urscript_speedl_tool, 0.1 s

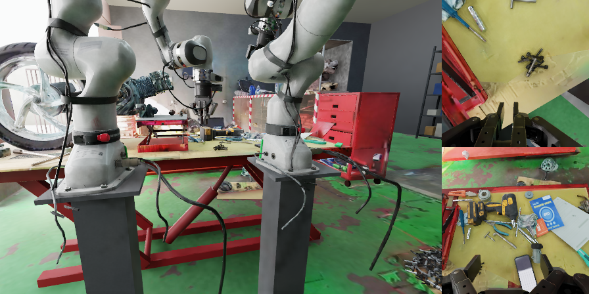R 190 -150 1108, -12 89 44, 98 2 22, 90. L -78 99 970, 0 100 1, 94 0 -35, 18. Camera 233, 0 22 98, 100 0 0

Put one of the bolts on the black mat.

speedl(in_tool([0.000, 0.000, 0.000, 0.00, 0.00, 0.00]), a=5) # right
rq_move(0) # right
speedl(in_tool([0.033, 0.039, 0.094, 0.02, -0.01, 0.35]), a=5) # left
rq_move(204) # left
